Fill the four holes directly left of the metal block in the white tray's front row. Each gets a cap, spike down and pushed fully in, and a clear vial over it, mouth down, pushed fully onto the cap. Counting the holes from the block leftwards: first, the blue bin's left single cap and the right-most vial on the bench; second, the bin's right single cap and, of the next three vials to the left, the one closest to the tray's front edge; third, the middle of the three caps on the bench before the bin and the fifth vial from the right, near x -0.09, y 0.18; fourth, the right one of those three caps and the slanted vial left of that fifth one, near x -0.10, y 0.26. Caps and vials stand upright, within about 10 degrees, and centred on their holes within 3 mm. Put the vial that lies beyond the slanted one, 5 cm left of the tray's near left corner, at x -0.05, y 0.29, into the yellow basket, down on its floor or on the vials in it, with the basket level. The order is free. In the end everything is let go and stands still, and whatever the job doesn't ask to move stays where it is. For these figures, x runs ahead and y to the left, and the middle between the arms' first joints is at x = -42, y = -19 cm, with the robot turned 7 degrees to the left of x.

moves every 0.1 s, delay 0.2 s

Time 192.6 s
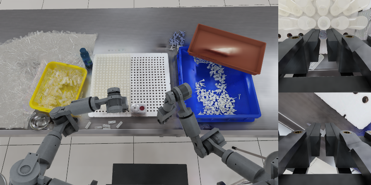C565 R530809345500600500580500560006e571758297 L467805361501599511600499502010e399741332

R502511501
R500509500
R500505500
Re507501506
Re506501506
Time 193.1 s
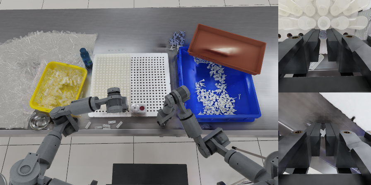C565 R530814345500600500580500560006e575761298 L467805361501599511600499502010e399741332

hold
hold
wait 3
R500500500500500500514
R500500500500500500512
R500500500500500500511
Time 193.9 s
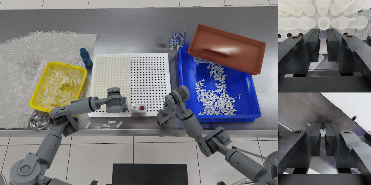C565 R530815345500600500581500559007e577761299 L467805361501599511600499502010e399741332

hold
hold
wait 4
R500491500
R500481500
R499476500500505500500
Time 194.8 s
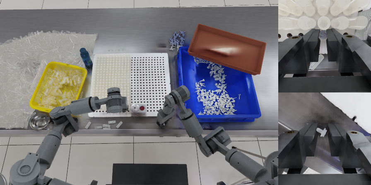C565 R530814344501600499580500559016e576760300 L467805361501599511600499502010e399741332

R498473500501510500500e500490516
R497474500502527500505e497490512
R498477500502543499505
R496478498501546499507
R495477498501547499505
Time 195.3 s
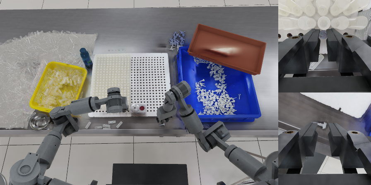C565 R529800344502600501598498520019e573755303 L467805361501599511600499502010e399741332

R495476498502548499507e486486502
R495476498502547499506e489486506
R496479499502546499507
R495481498502547500505
R496486498502544500506
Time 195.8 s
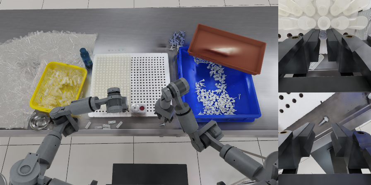C565 R527788344505600502573498432027e564748303 L467805361501599511600499502010e399741332

R498491499501541499505
R499495500501530499505
R499498500501520500500
R498508499500510500500
R498516499
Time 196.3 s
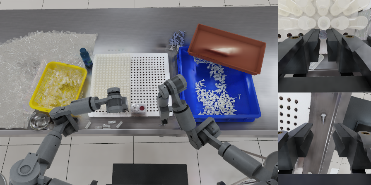C565 R526783343506600501513500401032e562745304 L467805361501599511600499502010e399741332

R500525500e513514500
R501532500e517517500
R503534500
R502533500
R501525500
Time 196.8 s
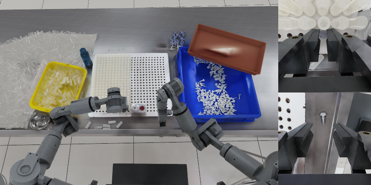C565 R525797343506600500512500401032e567750304 L467805361501599511600499502010e399741332

R501517499e513508505
R501509500e511504507
R501502501
hold
hold
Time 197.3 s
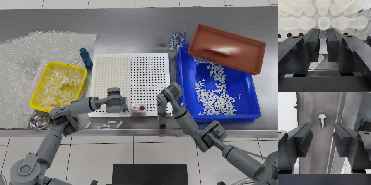C565 R526805343507600500512499401032e571754303 L467805361501599511600499502010e399741332

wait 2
R500504500500498500488
R501508500500495500488
R500512500500495500488
R500515500e511505505
R501516500e513506506
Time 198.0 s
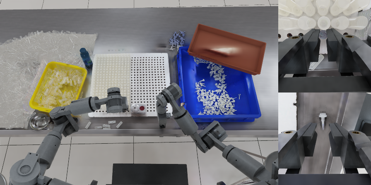C565 R526808343506600501517500401018e572755303 L467805361501599511600499502010e399741332

R502517501
R501513501
R500509500
R500508500
R500507500e509501507
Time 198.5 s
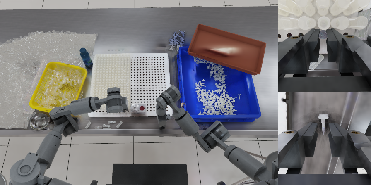C565 R526815343507600501518500402018e576758303 L467805361501599511600499502010e399741332

R501504500e508500508
hold
hold
hold
R500500500500500500483
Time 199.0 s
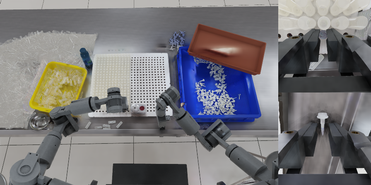C565 R526817342506600500518499402018e577758304 L467805361501599511600499502010e399741332

R500500500500500500483
R501498500500500500493
R500497500
hold
hold
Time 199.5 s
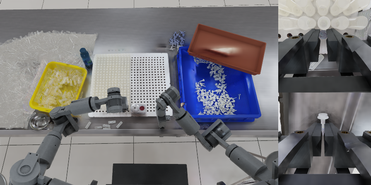C565 R526817342507600500518499402003e577758305 L467805361501599511600499502010e399741332

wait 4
R500489501 L500495499
R499479500 L500491499
R498464500 L500483498
R499453500 L500476497
R498449501 L501473498
R498450501e492473521 L501472498
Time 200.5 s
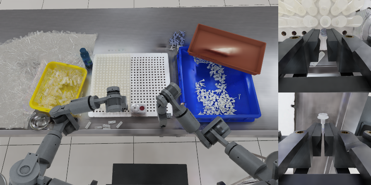C565 R527802342507600500518499402003e575752309 L467798360500599511600499502010e400738333

R492457501501499500497e490473518 L504472495499491500500
R487463501502498500497 L506472494498482499500
R487478501511487498497 L510470492498476498500
R489491502520476495497 L511469492497471498500
R488497501524472494497 L512469491497472499507
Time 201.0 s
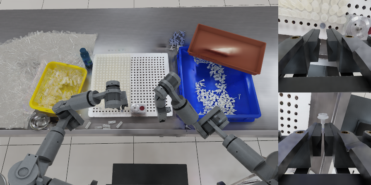C565 R522781343508599509527507404003e570743315 L469783358499600508596498528010e407733337

R486498501525471494497 L512469491497472499507e529492501
R484500501525471494497 L511474492497475498507e523493500
R482501501525470494497 L509479493497479498500
R481503500524470494497 L506487496498484499500
R480503501525470494497 L505494497499488500500
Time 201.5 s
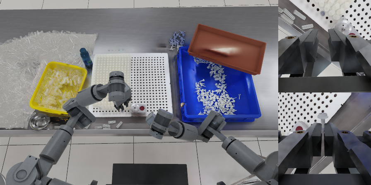C565 R513780344500583556574538445003e574749313 L474768353500600502569499572016e418728338

R481503501525470494497e531524497 L504500498500493500500
R481503500525470494497e538526497 L504505499e496497502
R482504499524471495497 L505510501e493498502
R482504500525471494497 L503515501
R481503501525470494497e557513507 L503511501
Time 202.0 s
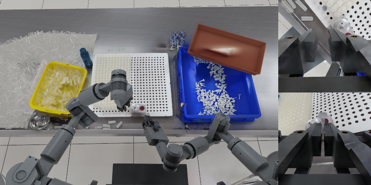C565 R502782344466552579591538514003e592759314 L477769352501600501561499579016e421728338

R482502501525470494497e575529486 L502508500
R485504502523472495497 L501504500
R485504503523472495497
R483503506516481496497e538502495
R482504509508490497497e511501497
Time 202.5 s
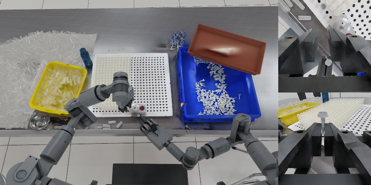C565 R491782344427521565567507574003e620764315 L478773352501600501560499580016e420729337

R476501512503495499497
R474498517
R479498515e485507491
R485498510e491513484
R494501504
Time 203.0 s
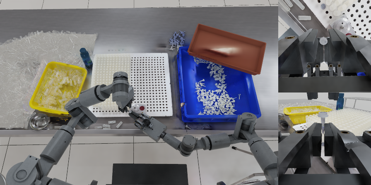C565 R480782352422518560560498580003e623764316 L478773352501600501560499580016e420729337

hold
hold
hold
L499504501
L498508501499499499500
L498509501
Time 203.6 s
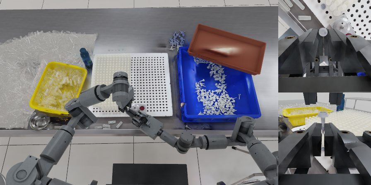C565 R478783353422519560561500580003e622767313 L478773353501600501561499579016e419729337

L499509500
L500505500
hold
hold
hold
